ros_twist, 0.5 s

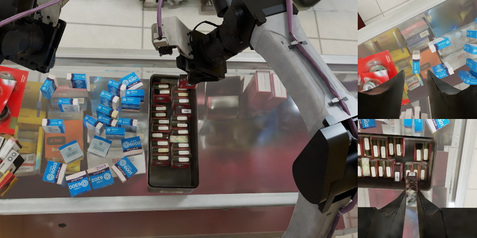R 369 -125 140, 0 53 -85, 100 0 0, 15. L 411 164 130, 49 -23 -84, -42 -91 0, 30. Camera -4 12 853, 36 -14 -92, -5 -99 13

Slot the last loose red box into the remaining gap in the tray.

right_twist: {linear: {x: -0.019, y: 0.057, z: -0.063}, angular: {x: -0.03, y: 0.06, z: 0.00}}
right_gripper: {position: 0.000}
left_twist: {linear: {x: 0.000, y: 0.000, z: 0.000}, angular: {x: 0.00, y: 0.00, z: 0.00}}
left_gripper: {position: 0.031}
